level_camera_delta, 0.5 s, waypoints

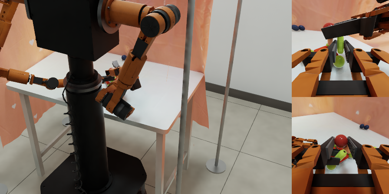R -185 966 1726, -35 46 82, 90 -8 43, 34. L -188 993 1694, 90 12 41, 43 -25 -87, 17. Camera 1056, 0 55 84, 100 0 0

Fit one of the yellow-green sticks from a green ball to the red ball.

R500500500500500500495 L498501503500500500495
